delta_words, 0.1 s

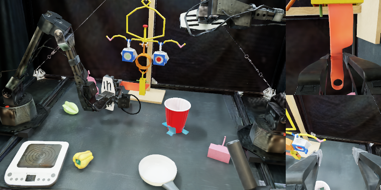R 201 233 935, 2 45 89, 100 -8 2, 53. L -81 523 1066, 48 0 88, 1 100 -1, 21. Camera 618, 2 47 88, 100 -4 0

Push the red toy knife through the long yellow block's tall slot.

R right 0 tipaway 0 close 1 L right 27 near 7 tipaway 0 close 21
